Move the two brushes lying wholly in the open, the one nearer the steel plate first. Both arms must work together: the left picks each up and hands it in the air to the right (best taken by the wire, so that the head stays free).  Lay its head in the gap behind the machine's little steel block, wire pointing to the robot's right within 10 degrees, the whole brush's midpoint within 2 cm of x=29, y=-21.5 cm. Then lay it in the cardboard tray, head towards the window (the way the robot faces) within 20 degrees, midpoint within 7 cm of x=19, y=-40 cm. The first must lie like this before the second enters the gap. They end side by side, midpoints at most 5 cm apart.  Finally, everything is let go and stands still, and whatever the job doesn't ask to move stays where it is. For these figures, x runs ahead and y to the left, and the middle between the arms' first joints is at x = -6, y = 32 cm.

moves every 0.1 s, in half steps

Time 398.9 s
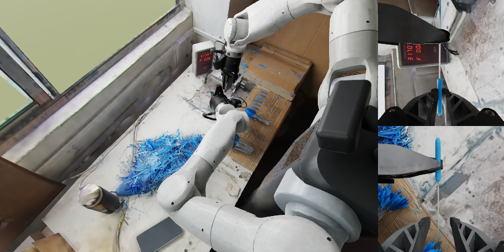C561 R542674394490592463483535592019e597563384 L525673392483542589508591458004e493637269

R500500500500500500474
R500500500500500500487
hold
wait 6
L501498496500500500514
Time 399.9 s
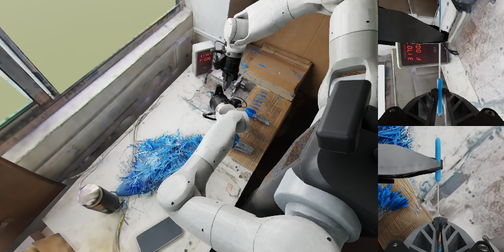C561 R542674394490592463483535592001e597563384 L525673392483543589508591458004e493637269

L501496492500500500512
L503488479500500500509
L503482471
L505466475
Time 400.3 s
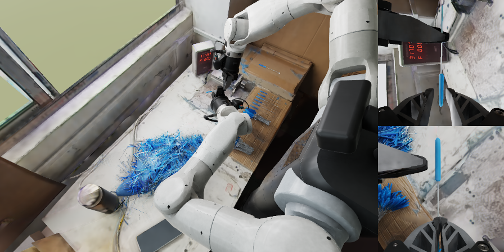C561 R542674394490592463483535592001e597563384 L525671388483543589508590458015e492636267

L505456479e490498483
L502456488e496504486
L503468492
L500482496
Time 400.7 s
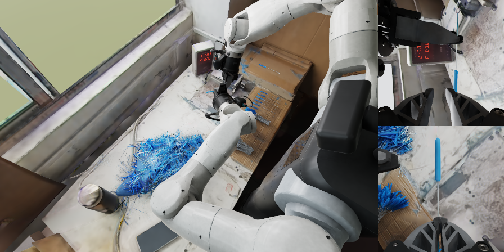C561 R542674394490592463483535592001e597563384 L526664385483543589508590458015e490635265

L498492500
L496500500
hold
hold
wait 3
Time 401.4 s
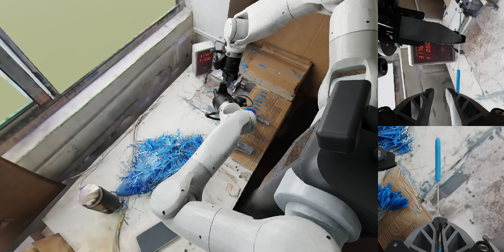C561 R542674394490592463483535592001e598563384 L526663385483543589508590458015e490635265

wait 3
R501498508502500502500e508498499
R504490530507500507500e518498500
R508478562514498514500e534496498
R515468591520496518500e548498498
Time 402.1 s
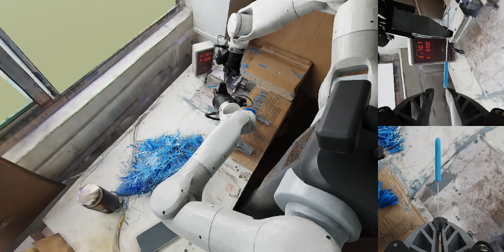C561 R544672403485594470479526594001e602563384 L526663385483543589508590458015e490635265

R526460610523494521500e562502496
R537454620527494525500e572508495
R552454627529492525500e580514492
R566456623529488523500e582526492
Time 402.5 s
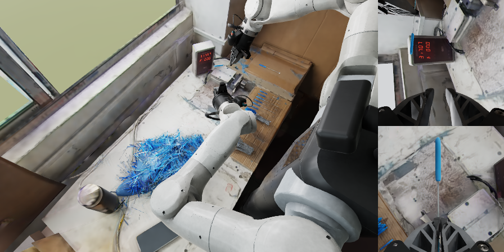C561 R551664424472595485470506595001e614564383 L526663385483543589508590458015e490635265

R581466615529488519500e579536490
R587482600528486515500e575546491
R589500584526482511500e567558492
R587518566521480507500e558568493
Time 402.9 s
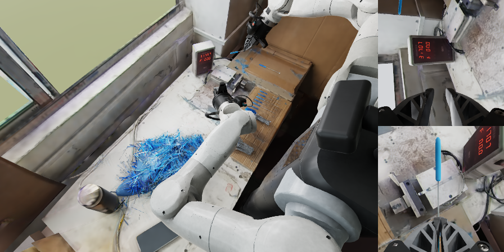C561 R572662447464593502457482588001e631575382 L526663385483543589508590458015e490635265

R579534549516478502500e544572497
R564548532512474501500e530576500
R549558520510472499500e516574502
R538564511507472495500e504570503
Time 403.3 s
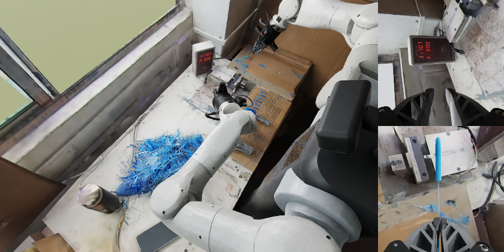C561 R585673453466594503439475575001e636590381 L526663385483543589508590458015e490635265

R523560505503472494500e493564507
R510556501503474492500e487558508
R500546500503476494500e483544508
R498538496501480494500e485536506
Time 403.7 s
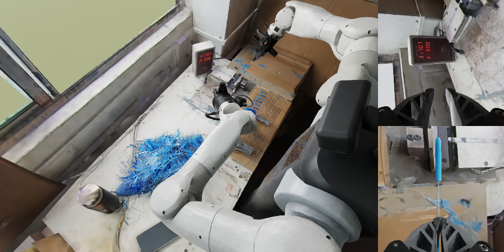C561 R588684453472596499425478562001e634601383 L526663385483543589508590458015e490635265

R496528497500484496500e487526506
R496514499500490498500e490514503
R498506500e496506500
hold
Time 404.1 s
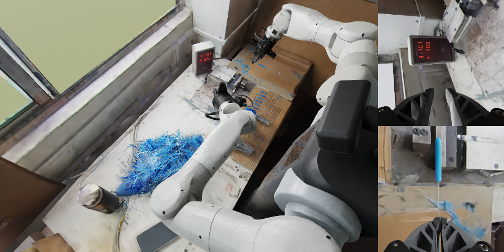C561 R588687453473596498421479558001e633604383 L526663385483543589508590458015e490635265

hold
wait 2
R498506500
R500512500498500498500
R500520498495500495500
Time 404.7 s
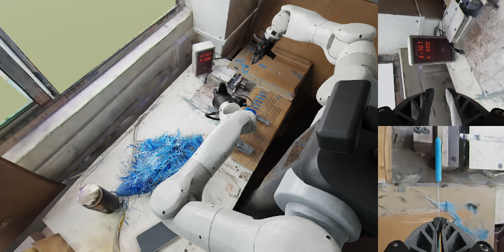C561 R588689453475597497420482558001e631606384 L526663385483543589508590458015e490635265

R496526500495500493500
R494528501495502495500
R494526501495502495500
R498526500495502493500
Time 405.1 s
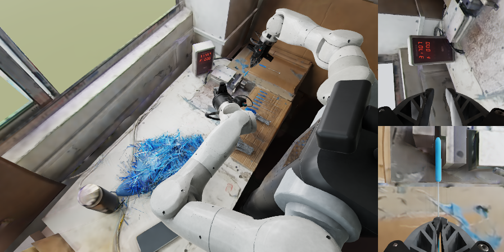C561 R588695453480598493420488559001e626612385 L526663385483543589508590458015e490635265

R496528500495500495500
R498528500
R498528500498502498500
R500518500
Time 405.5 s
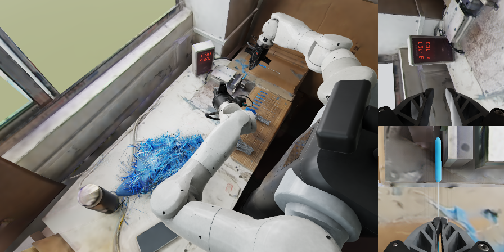C561 R587700453483598491420491559001e621616385 L526663385483543589508590458015e490635265

R496516497
R497518494
R497518492
R497512488
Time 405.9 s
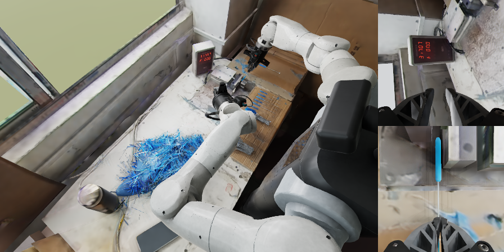C561 R587702452482598491420491559001e620617385 L526663385483543589508590458015e490635265

R490508487
R492506485
R495504491
R497502490
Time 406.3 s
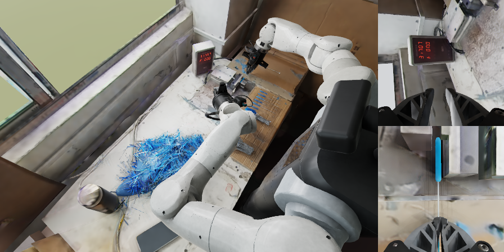C561 R585704450483598491420491559001e622617385 L526663385483543589508590458015e490635265

R495502491
R495502489
R495500491e504486501
R497500494e502488504
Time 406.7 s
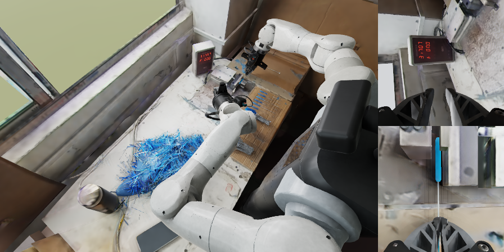C561 R583704448482598491420491559001e624615385 L526663385483543589508590458015e490635265

R500500496
R498500496
R498502496
R500502496
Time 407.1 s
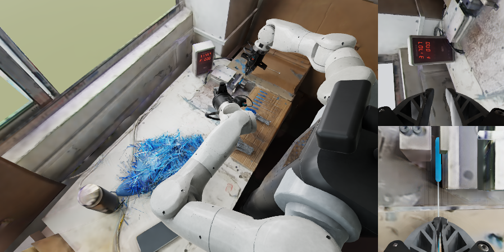C561 R583704448483598491420491559001e624614385 L526663385483543589508590458015e490635265

R499502494
R499502494
R500502496
R500502496
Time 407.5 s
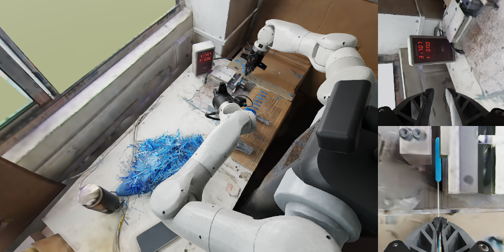C561 R582704447483598491420491559001e625614385 L526663385483543589508590458015e490635265

R500502496
R499504494
R499504494
R500504496
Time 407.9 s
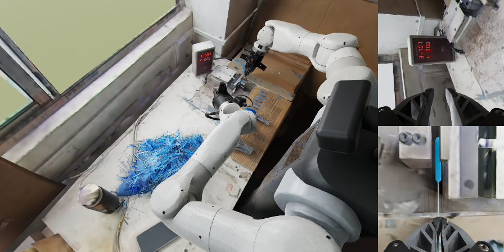C561 R581704446483598491420491559001e625614385 L526663385483543589508590458015e490635265

hold
R500504496
R500504496
R499506494
